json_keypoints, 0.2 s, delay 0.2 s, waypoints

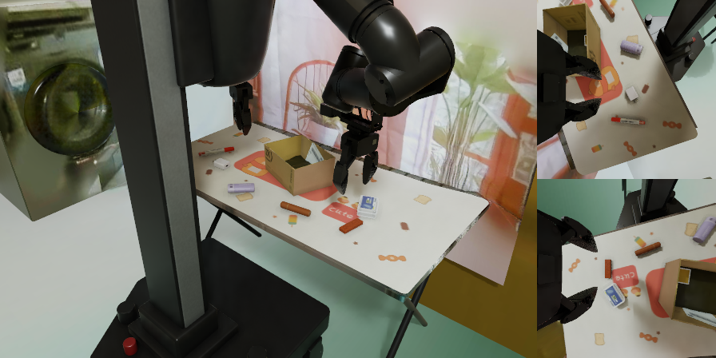R 194 -298 117, 0 0 -100, 98 -20 0, 83. L 266 178 133, 1 -1 -100, 43 90 0, 46. Camera -644 -723 672, 66 57 -50, 65 -76 0
{"right": {"points": [194.3, -298.0, 237.4, 143.5, -287.7, 117.6, 244.3, -308.1, 117.2]}, "left": {"points": [264.6, 179.3, 253.4, 280.3, 208.0, 133.4, 251.8, 148.9, 133.5]}}

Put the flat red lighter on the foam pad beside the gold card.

{"right": {"points": [191.8, -303.3, 202.3, 141.2, -293.0, 82.5, 241.6, -313.1, 82.1]}, "left": {"points": [261.3, 232.6, 254.1, 278.3, 258.4, 134.4, 255.2, 203.2, 134.2]}}
